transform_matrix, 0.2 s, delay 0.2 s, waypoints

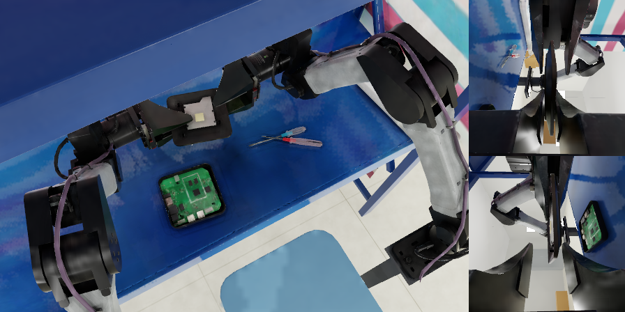R 408 -32 133, -3 100 0, 2 0 -100, 43. L 415 36 123, 0 -100 -1, 2 -1 100, 12. Camera 14 144 841, 37 -20 -91, -47 -88 0
right matrix: 0.999 0.019 -0.030 0.408 0.030 0.002 1.000 -0.032 0.019 -1.000 0.001 0.133; gripper: 0.043
left matrix: 1.000 0.018 0.001 0.415 0.001 -0.010 -1.000 0.036 -0.018 1.000 -0.010 0.123; gripper: 0.012

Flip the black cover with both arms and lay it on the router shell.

right matrix: 1.000 -0.015 0.007 0.416 -0.007 -0.013 1.000 -0.026 -0.015 -1.000 -0.013 0.124; gripper: 0.000
left matrix: 1.000 0.015 0.010 0.415 0.010 -0.014 -1.000 0.036 -0.015 1.000 -0.014 0.123; gripper: 0.000
